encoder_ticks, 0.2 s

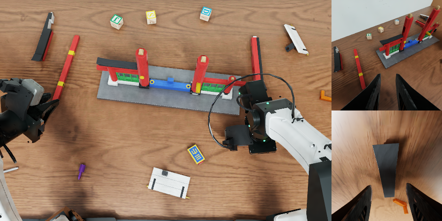R joints 13 93 48 -45 14 -81, 249 -239 32, 3 -25 -97, 100 7 2, 52. L joints 36 71 52 -46 57 60, 288 293 219, 70 -52 -50, -59 -80 0, 26. Camera 31 37 885, 33 -1 -94, 1 -100 1
2194,3104,2592,1530,2205,1122,52,2457,2851,2643,1523,2695,2728,26

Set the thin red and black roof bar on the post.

2179,3115,2580,1557,2205,1104,54,2457,2851,2643,1523,2695,2728,26
